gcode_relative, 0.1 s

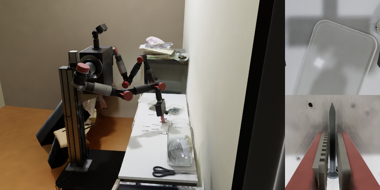R 495 -36 14, 18 -3 -98, -16 -99 0, 6. L 401 412 139, 33 1 -94, 2 -100 0, 70. Camera 517 -1775 859, -10 93 -34, 99 10 0

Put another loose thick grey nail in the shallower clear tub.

T1 G91 G1 X-0.5 Y0.1 Z5.7 A0.0 B0.0 C0.0 S0.0
